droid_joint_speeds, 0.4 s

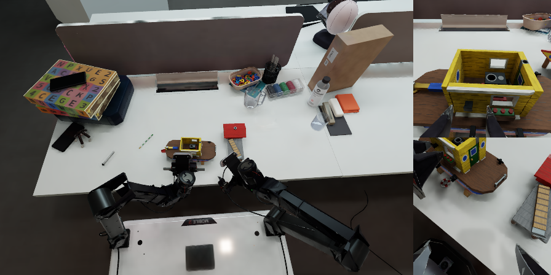R joints 41 45 27 -24 5 3, 209 -140 121, 59 44 -68, 59 -81 -1, 87. L joints -62 102 35 43 -54 -19, 301 34 92, 96 -9 -28, -9 -100 0, 32. Camera -124 -36 981, 50 -3 -87, -7 -100 -1

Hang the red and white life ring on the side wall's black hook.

[0.00, 0.00, 0.00, 0.00, 0.00, 0.00, 0.00, -0.09, -0.11, -0.04, -0.14, -0.08, -0.03, 0.65]
